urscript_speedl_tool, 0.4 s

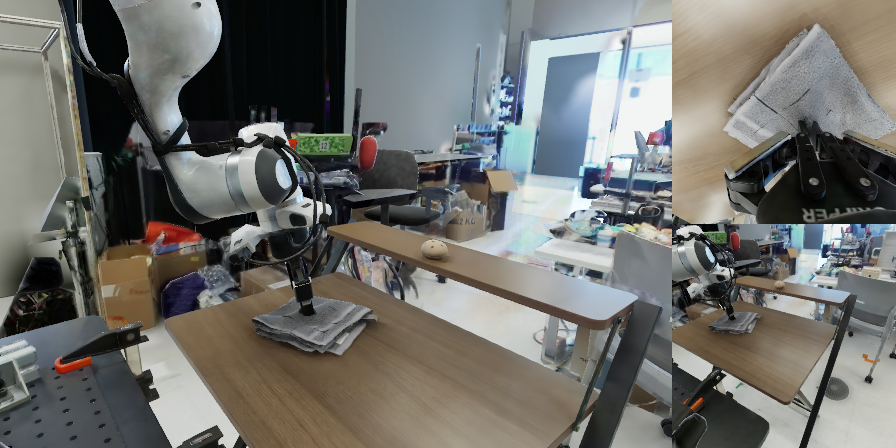R -55 339 703, 21 98 2, -23 3 97, 10. Camera 379, 0 24 97, 100 0 0

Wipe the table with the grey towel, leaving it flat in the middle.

speedl(in_tool([-0.041, 0.173, 0.008, 0.00, 0.01, -0.01]), a=5)
rq_move(254)
